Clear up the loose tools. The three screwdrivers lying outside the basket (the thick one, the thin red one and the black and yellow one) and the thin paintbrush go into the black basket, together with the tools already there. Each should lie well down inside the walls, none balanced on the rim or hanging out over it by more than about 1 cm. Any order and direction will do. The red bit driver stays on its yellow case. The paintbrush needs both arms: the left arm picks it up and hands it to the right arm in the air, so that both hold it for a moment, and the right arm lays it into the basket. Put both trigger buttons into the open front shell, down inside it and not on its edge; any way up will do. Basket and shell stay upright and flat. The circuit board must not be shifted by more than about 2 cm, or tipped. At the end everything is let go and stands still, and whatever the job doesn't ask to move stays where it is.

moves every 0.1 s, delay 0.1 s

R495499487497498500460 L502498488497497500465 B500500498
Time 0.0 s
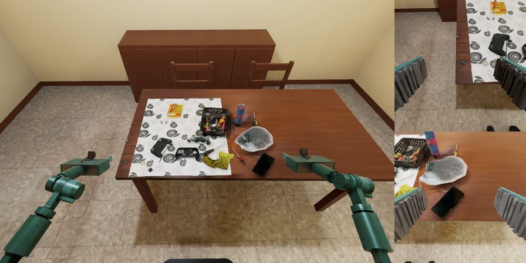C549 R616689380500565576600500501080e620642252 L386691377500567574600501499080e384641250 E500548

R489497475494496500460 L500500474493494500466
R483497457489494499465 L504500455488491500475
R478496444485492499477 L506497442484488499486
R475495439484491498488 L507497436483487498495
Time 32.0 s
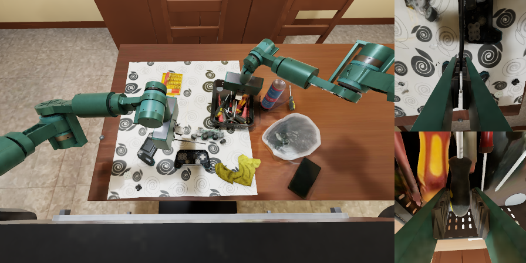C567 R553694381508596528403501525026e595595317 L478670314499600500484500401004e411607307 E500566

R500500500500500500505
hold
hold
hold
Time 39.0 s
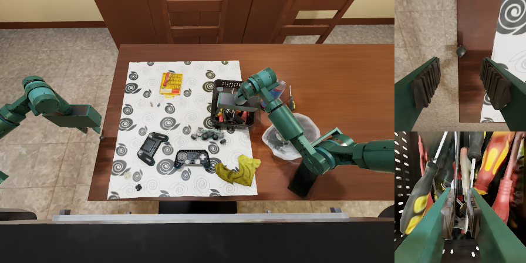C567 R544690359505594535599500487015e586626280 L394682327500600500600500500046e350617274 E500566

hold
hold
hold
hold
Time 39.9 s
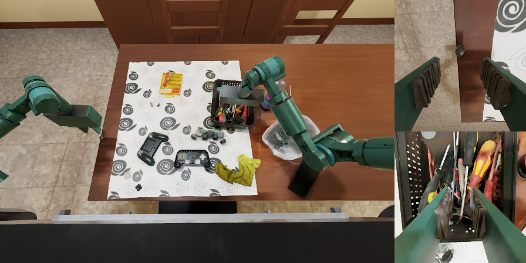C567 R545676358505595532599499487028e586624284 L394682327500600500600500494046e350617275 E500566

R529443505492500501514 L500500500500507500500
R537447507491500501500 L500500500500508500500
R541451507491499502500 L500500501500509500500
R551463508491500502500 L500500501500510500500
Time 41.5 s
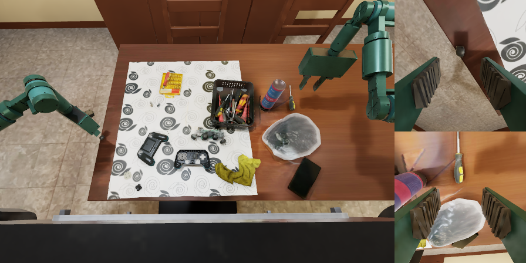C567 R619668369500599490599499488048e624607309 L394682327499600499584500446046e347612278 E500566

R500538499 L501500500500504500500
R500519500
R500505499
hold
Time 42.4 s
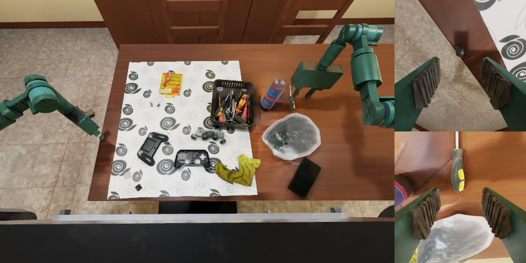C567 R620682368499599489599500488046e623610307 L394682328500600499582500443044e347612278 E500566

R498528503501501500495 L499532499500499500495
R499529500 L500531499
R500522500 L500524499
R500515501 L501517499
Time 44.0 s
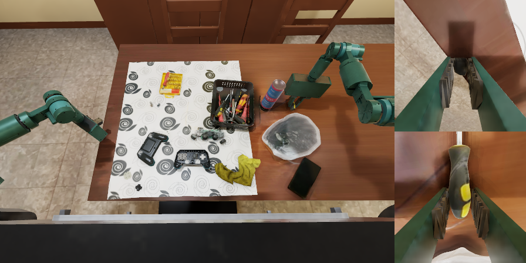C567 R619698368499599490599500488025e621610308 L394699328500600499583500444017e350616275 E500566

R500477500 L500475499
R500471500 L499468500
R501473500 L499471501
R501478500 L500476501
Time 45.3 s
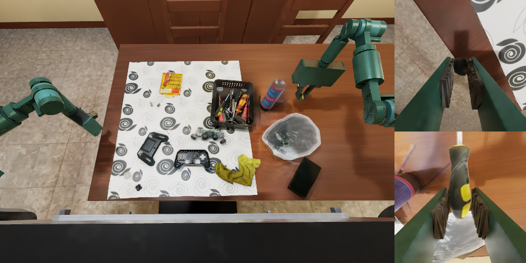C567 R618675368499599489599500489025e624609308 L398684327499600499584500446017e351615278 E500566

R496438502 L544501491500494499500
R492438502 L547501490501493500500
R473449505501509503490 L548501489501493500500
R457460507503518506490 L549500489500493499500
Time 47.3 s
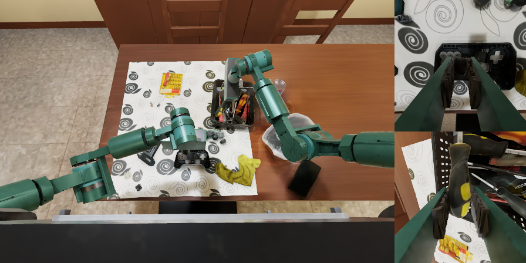C567 R537682382503589545497545411025e567614286 L494687305501600500600499497015e430622278 E500566

R499526515 L501520501
R500522512e510486526 L501514500
R501516510e510487523 L501512499
R502512509 L500511500e496498507
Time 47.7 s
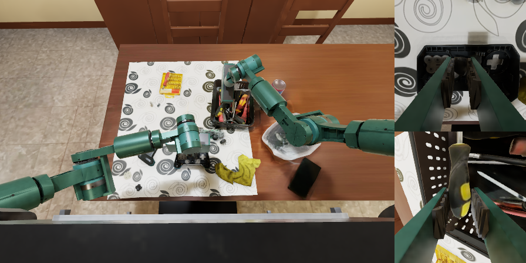C567 R536693387503589546496546411025e569609294 L495694306500600501600500498015e431621280 E500566

R500506505500500500514 L500506500500500500514e495497510
R500501502500500500508 L499501501500500500511
R500500501500500500505 L500500500500500500505
hold
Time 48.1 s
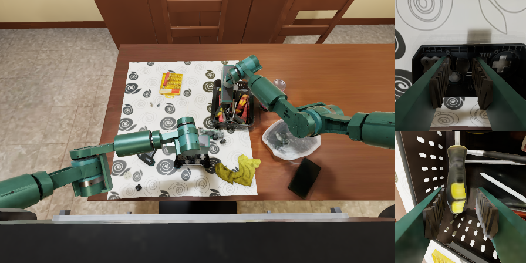C567 R536695389504589545497546411034e570606298 L495696305500600500600500498027e430621281 E500566

hold
hold
hold
R500492495 L500487500
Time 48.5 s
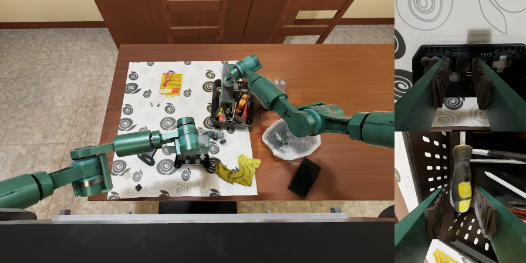C567 R536695389503589546497546411033e570607298 L495696305500600500600500498026e430620282 E500566

R500483491 L500473500
R500474484 L490461499
R501467479 L480455498
R505464477497500500500e510515488 L463466496e468506512
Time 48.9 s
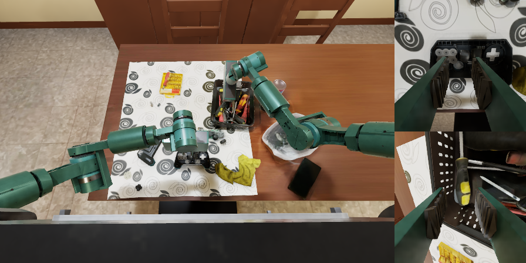C567 R538685386504589546496546412033e571612292 L492684305500600500600500497026e427621284 E500566

R508463477494500500500e513508500 L450479493e456511507
R512465480492499500500 L445486493
R514468482492499500500 L447488492
R511475487494500501500 L459491494
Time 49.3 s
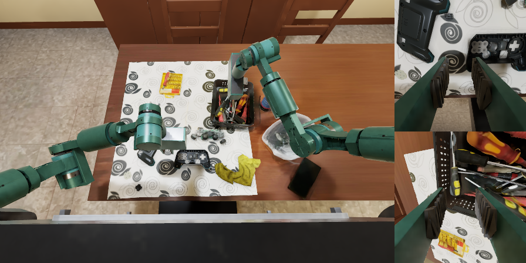C567 R541670376504593538498538407033e574616290 L473673302500600501600500497026e412624286 E500566

R508482490495501500500 L470494496
R504491495e508499508 L485497498
R501498500e509501506 L496500499
hold
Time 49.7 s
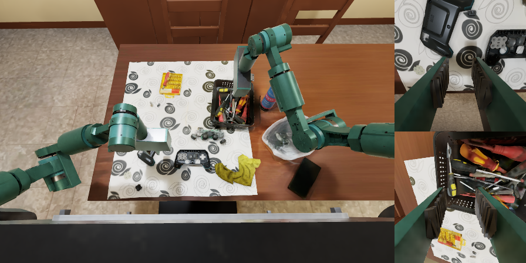C567 R544664372504595532496532405033e575615292 L463671301500600501600500497026e403626285 E500566

hold
hold
hold
hold
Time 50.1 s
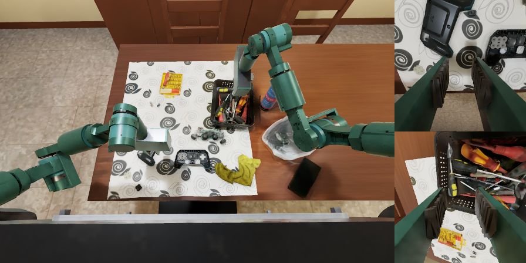C567 R544664373504595532496533406033e576615293 L463671301500600501600500497026e403626285 E500566

hold
hold
hold
hold
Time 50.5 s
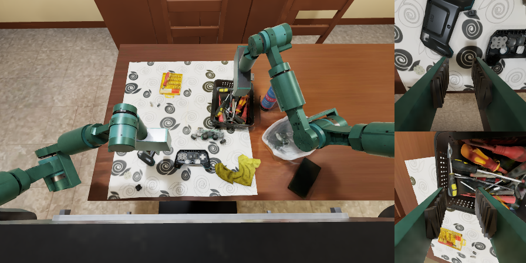C567 R544664373504595532496532405033e576615293 L463671301500600501600500497026e403626285 E500566

hold
hold
hold
hold
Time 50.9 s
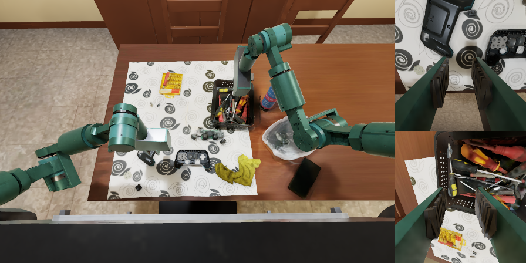C567 R544664373504595532496532405033e576615293 L463671301500600501600500497026e403626285 E500566

done
